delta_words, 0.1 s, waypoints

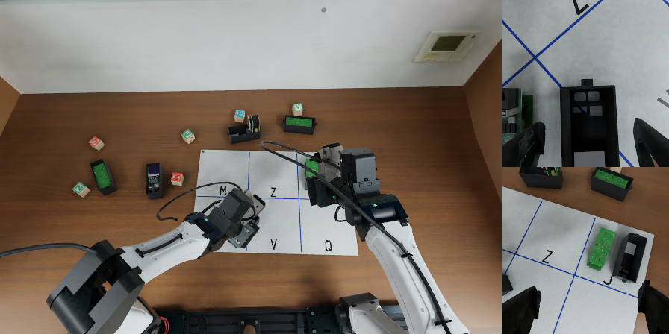R 182 709 327, -19 77 61, 95 0 30, 79. L -12 854 256, 33 87 36, 74 0 -68, 68. Camera 899, 0 89 45, 100 0 0

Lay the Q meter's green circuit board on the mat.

R left 1 tipaway 0 close 1 L left 9 up 63 tipaway 2 tipright 2 open 1
